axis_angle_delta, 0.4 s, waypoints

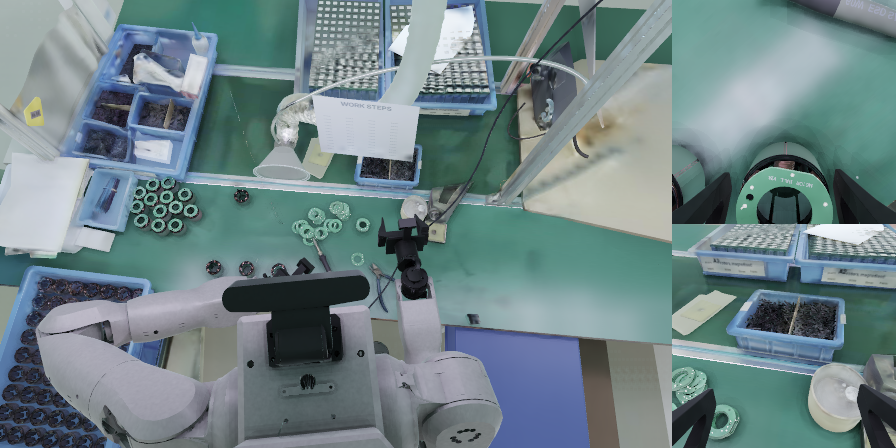R 452 -248 176, 94 0 -33, 1 -100 2, 89. L 320 66 29, 23 -27 -93, -76 -65 0, 62. Camera 39 -44 1306, 35 -2 -94, -9 -100 -1

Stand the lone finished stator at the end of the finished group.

right position: 0.0 0.0 0.0
left position: -0.4 -0.2 -0.3; rotation: -0.68 0.65 -0.34 0.4; gripper: 6.3
